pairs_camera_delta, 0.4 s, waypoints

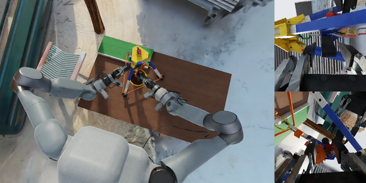R 16 -104 1221, -68 -66 32, -48 7 -87, 33. L -42 -158 1195, 83 -55 6, 2 13 99, 48. Camera 1541, 0 -24 -97

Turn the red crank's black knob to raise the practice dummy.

R: position x=+27 y=+27 z=-13 rotation rx=+0.3 ry=+0.2 rz=+0.7 grip=+1 | L: position x=-40 y=+2 z=+0 rotation rx=+0.0 ry=+0.0 rz=-0.1 grip=+1
